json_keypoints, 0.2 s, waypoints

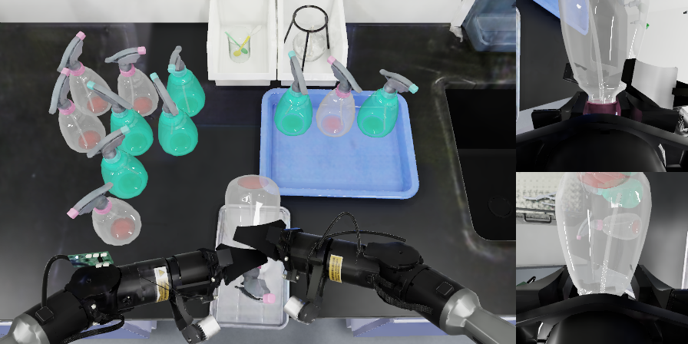R 195 11 225, 30 89 -33, 0 -35 -94, 62. L 164 6 225, 27 -90 -34, 1 -35 94, 31. Camera 5 5 860, 44 -1 -90, 0 -100 1
{"right": {"points": [159.0, -96.8, 265.3, 194.5, 24.9, 263.6, 194.8, -3.7, 187.0]}, "left": {"points": [131.8, 114.7, 265.8, 164.1, -2.5, 249.3, 163.5, 15.3, 201.3]}}

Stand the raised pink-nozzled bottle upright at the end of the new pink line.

{"right": {"points": [158.9, -96.2, 267.2, 194.3, 29.8, 277.2, 195.4, -7.3, 177.9]}, "left": {"points": [130.3, 116.7, 266.7, 161.3, 4.4, 236.3, 161.4, 11.3, 217.6]}}
